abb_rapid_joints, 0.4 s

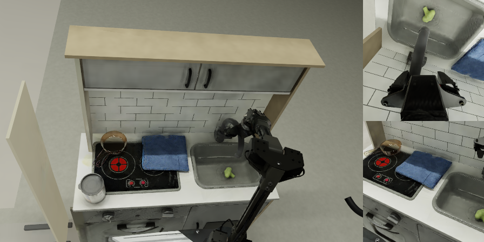R joints -22 13 19 21 36 122, 358 -107 149, 43 5 -90, -35 93 -12, 55. Camera -198 252 887, 61 -20 -76, -12 -98 15
MoveAbsJ [-22.0,13.3,18.7,20.6,36.5,121.5], vmax, fine, tool0;
g_MoveTo 54.7;

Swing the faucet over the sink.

MoveAbsJ [-17.9,12.2,19.3,18.2,36.9,132.8], vmax, fine, tool0;
g_MoveTo 55.8;
